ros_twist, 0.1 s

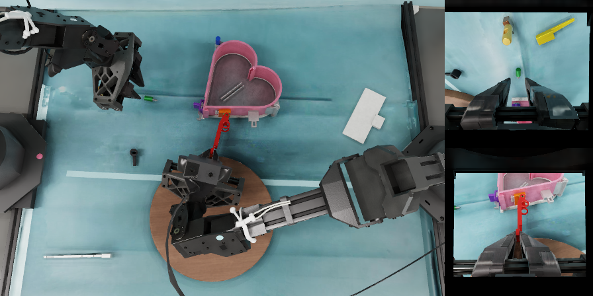R 23 31 43, 86 -19 -47, -22 -98 0, 5. L 157 192 45, -5 -28 -96, 98 -18 0, 25. Camera -184 37 815, 27 -3 -96, 2 -100 4

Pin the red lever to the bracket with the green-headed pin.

right_twist: {linear: {x: 0.000, y: 0.000, z: 0.000}, angular: {x: 0.00, y: 0.00, z: 0.00}}
right_gripper: {position: 0.000}
left_twist: {linear: {x: 0.003, y: -0.020, z: -0.055}, angular: {x: 0.04, y: -0.02, z: 0.00}}
left_gripper: {position: 0.023}
